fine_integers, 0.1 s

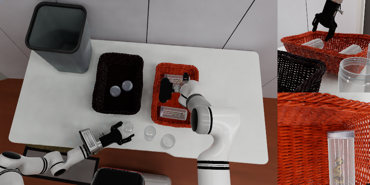R 533 -212 94, 50 -8 -87, 87 2 50, 61. L 297 23 55, 56 -79 -25, -81 -59 1, 59. Camera 111 -47 1110, 33 4 -94, 11 -99 0
53322,-21223,9394,19018,18975,4286,6110,29676,2298,5541,18920,-9613,14544,5863

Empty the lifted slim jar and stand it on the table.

53321,-21228,9392,19006,18981,4271,6197,29737,2380,5407,18935,-9619,14563,6200
